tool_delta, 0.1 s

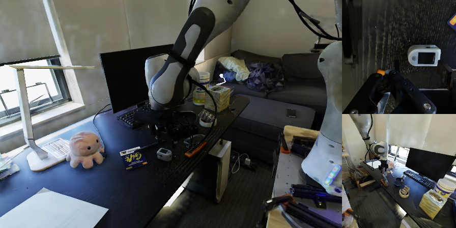R -39 428 601, 3 100 -1, -88 3 48, 62. Camera 506, -2 44 90, 100 5 0

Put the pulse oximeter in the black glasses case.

R494517505496500499501
